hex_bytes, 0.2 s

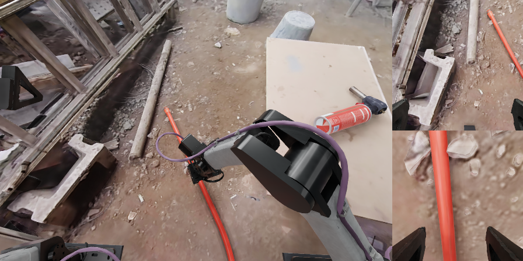R 13 696 218, -7 99 14, 93 2 36, 52. L -347 253 225, 0 88 47, 100 1 -3, 90. Camera 553, -1 86 51, 100 2 0

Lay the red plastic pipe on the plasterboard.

7F97E085A7FD8037D666D800800800800800800000
